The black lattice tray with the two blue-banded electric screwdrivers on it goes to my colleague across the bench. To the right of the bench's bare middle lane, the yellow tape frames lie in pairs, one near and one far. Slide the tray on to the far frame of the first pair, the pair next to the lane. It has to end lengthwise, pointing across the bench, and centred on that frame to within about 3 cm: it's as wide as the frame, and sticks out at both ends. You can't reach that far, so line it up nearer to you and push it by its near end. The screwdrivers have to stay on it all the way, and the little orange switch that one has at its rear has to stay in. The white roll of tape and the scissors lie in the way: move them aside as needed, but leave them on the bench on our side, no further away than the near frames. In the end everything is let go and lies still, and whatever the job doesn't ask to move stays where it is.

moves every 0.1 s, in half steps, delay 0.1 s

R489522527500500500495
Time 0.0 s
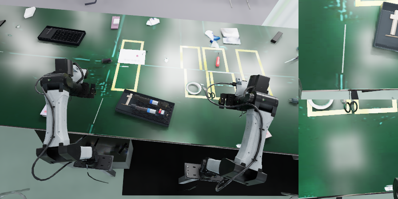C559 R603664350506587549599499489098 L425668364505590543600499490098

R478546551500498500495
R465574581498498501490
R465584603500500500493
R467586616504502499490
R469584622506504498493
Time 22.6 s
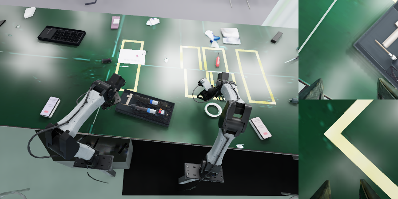C559 R587724396457584532571510569030 L453695364482593532586499550052

R362458467529450514495 L542564501502428503491
R362462463527452515493 L544562502503428505486
R362464463526452517500 L548554504505430504491
R377462467524456515495 L548552504505432504486
R395460472522462514500 L545554499503432505491
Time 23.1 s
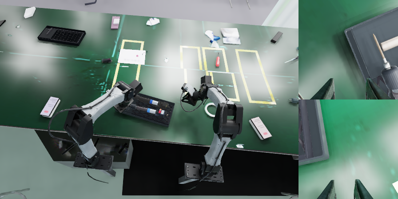C559 R559724388440577523544508590020 L466710366472594521561500579030

R438460483518476509500 L536548493502440506490
R473460492514488507500 L528540488499446506494
R493462497511496505500 L511522483497462507500
R502464499509500503500 L498506482494476506500
R502464496508500504500 L487498480494488509500
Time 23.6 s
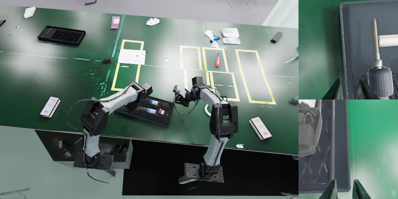C559 R548724386434573518530504595018 L475719367468594515534497594018

R502466496507502503500 L485496481492494510500
R503468498507502503500 L486496483492496510500
R504482499 L486496483492498510500
R504498499 L487498484492498510500
R504506499 L488500486493500507500
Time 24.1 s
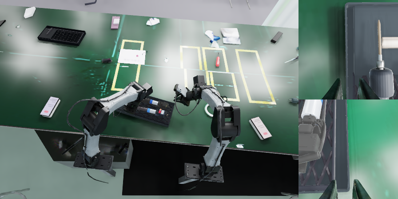C559 R547719385433571521530500595018 L474719366467593513531498595018

R502508499 L492500491496500505500
R502506499 L495498496
R500506500
R501504502
hold
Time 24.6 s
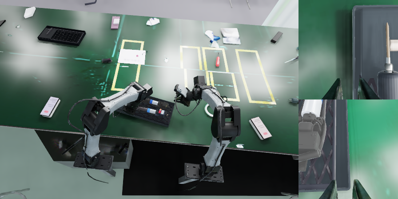C559 R548719385433571521530501595018 L473719365464593510530501595018

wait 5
R483522518499500496500 L509528511503502498500
R467542537501502490500 L518554519508504494500
R456556539501500490500 L514570514505504497500
R452560532502498489500 L507574507500502500500
R468546521503498491500 L506560508
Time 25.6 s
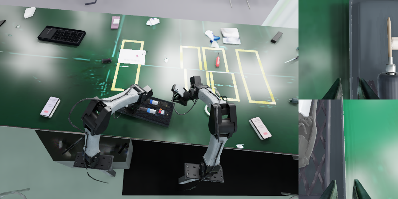C559 R544725388434573519531502595018 L474725365465593512531500595018

R485534520506500494500 L503546508
R495530518506502494500 L500538507
R496532515504500495500 L499538506
R496542505 L493540500
R497548495497500495500 L489540498497502502500
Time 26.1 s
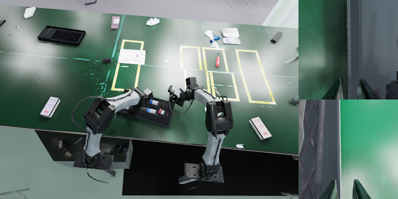C559 R541730391435573520530500595018 L475732366466593512531499595018

R497540492497500495500 L491530497
R496534491496500493500 L494520502
R496534491496498493500 L497514502
R496534491496498493500 L497514502
R497534488497498492490 L498514504497502502490
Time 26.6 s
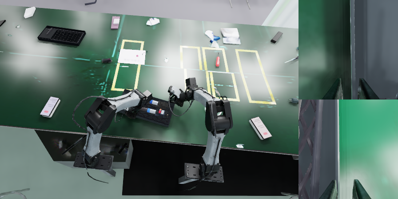C559 R541732391434573521531501595018 L474734365465593512531500595018

R496534486497498492490 L497514507497502502490
R496532491499500491495 L498512504
R498532497501500490500 L498506501
R499532496501500490500
R499532496501500490500
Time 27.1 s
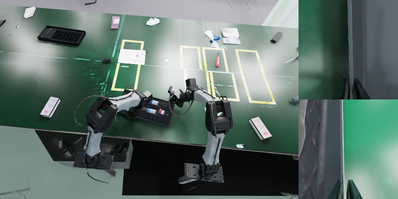C559 R541732390433572519530502595007 L474736366464593512532500595007

R498532497499500491500
R498532497498500489500
R499532496498500489500
R499532496498500489500
R499532496498500489500
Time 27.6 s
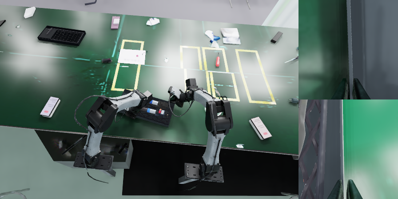C559 R541732390433572520530502595007 L474736366464593511533501595007

R499532496498500489500
R498532497498500489500
R499532496498500489500
R499532496498500489500
R497510492498500489508
R496486491498500489508
R496486491501500490505
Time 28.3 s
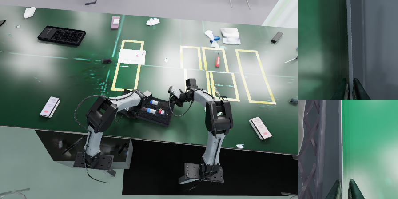C559 R541732390434572521531501595012 L474736366464593511532501595007

R494486492501500490500
R494494492500498493500
R494502492
R494510492
R495518489
R496526486497498495500
R496534483496498493500
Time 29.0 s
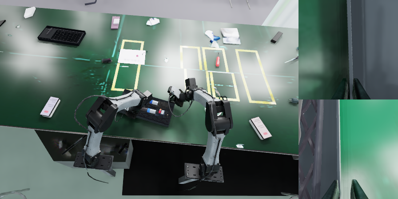C559 R541732391435573521531500595015 L474736366464593511532501595007

R496534483496498493500
R496534483494498494500
R496534483493498493500
R496534483493498493500
R497534485493498493493
R497534485493498493493
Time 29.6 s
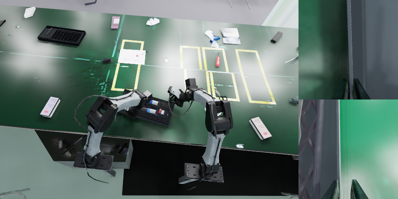C559 R541732390434572521531500595013 L474736366464593511532501595007

R498534487494498492500
R499534491496500491500
R500534493496500491500
R499532491497500492500
R499532491497500492500
R499532491497500492500
R499532491497500492500
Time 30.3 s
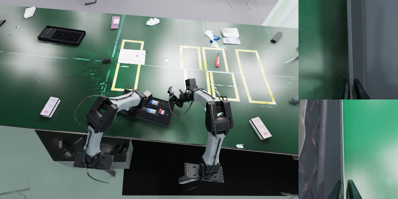C559 R541732390434572520530501595007 L474736366464593511532501595007

R499532491496500491500
R499532491496500491500
R499532491496500491500
R499532491496500491500
R499532491496500491500
R499532491496500491500
R499510491496500491506
R499490491496500491506
R498474489494498492509
R497458488496498493506
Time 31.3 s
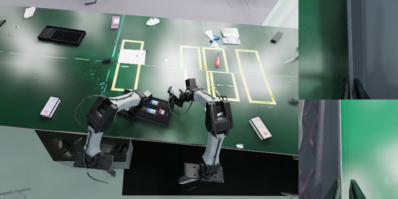C559 R541732390435573521531500595013 L474736366464593511532501595007

R498458489497498495500
R499458498
R499456503
R497456507507500500500
R497456507508498502500
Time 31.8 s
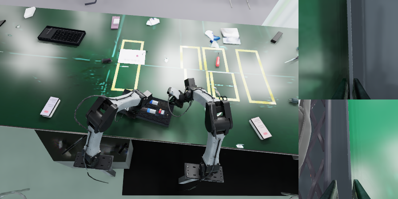C559 R541732387437576517531505595017 L474736366464593511532501595007

R496454508508498502500
R496456508508498502500
R496464508508500502500
R497482502
hold
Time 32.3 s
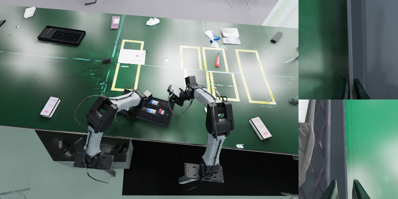C559 R541726389437575520531501595017 L474736366464593511532501595007

R501508497
R501510497
R501510497
R501510497
R501510497
R501510497
R501508497
R500506500
R500504500
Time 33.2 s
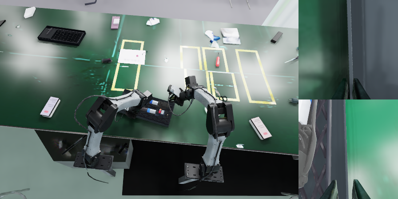C559 R540726388437575520530501595017 L474736366464593511532501595007

R500504500
R501512504500500500500
R500520507503498501500
R499530506
R499540503
R499544503
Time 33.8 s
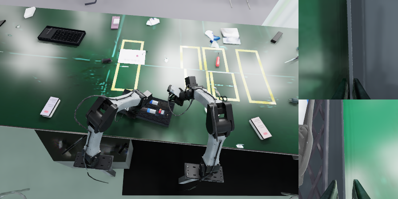C559 R540727389437575521530499595017 L474736366464593511532501595007

R499542503
R500540500497498499500
R501542494
R501532494
R501524494
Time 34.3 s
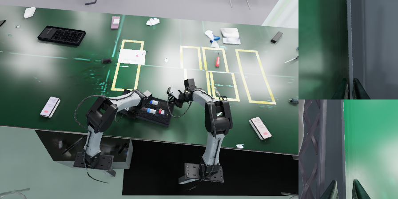C559 R540734389437575520530500595017 L474736366464593511532501595007

R500514500
R501510502
R500512500497498499491
R500512500497498499491
R500510500497498499495
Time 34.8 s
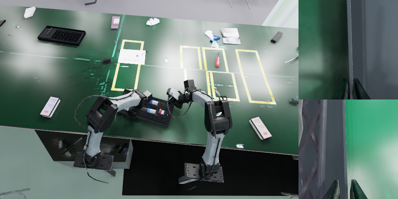C559 R540735389437575520530500595011 L474736366464593511532501595007

hold
hold
hold
hold
hold
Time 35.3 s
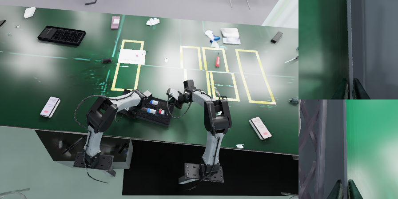C559 R540736389437575519529501596008 L474736366464593511532501595007

hold
hold
R500500500500500500492 L500500500500500500493
R500500500500500500492 L500500500500500500493
R495474503502500503500 L497478499501502502500
